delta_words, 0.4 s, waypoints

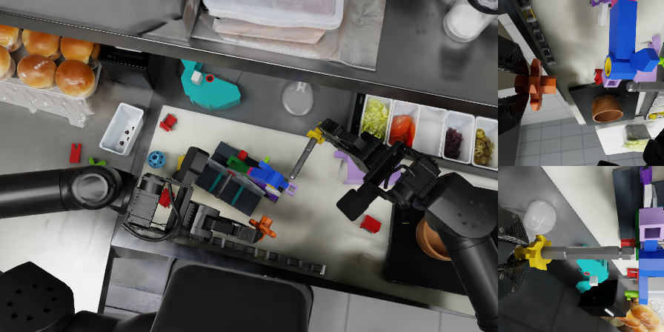R 169 868 300, -51 61 61, -54 -77 32, 19. L 14 873 64, 80 57 -19, 50 -81 -31, 24. Camera 1110, 0 97 24, 100 0 0

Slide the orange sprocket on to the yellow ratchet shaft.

R left 9 down 5 away 10 tipaway 0 close 16 L left 13 down 3 away 2 tipaway 0 close 15
